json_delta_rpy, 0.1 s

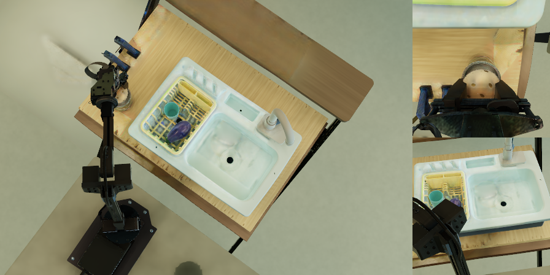R 282 197 65, 1 1 -100, -100 6 -1, 35. Camera 81 -193 1473, 16 9 -98, 53 -85 1

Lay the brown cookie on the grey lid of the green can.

{"arm": {"position": {"x": 0.4, "y": 0.6, "z": -0.5}, "grip": 0.48}}
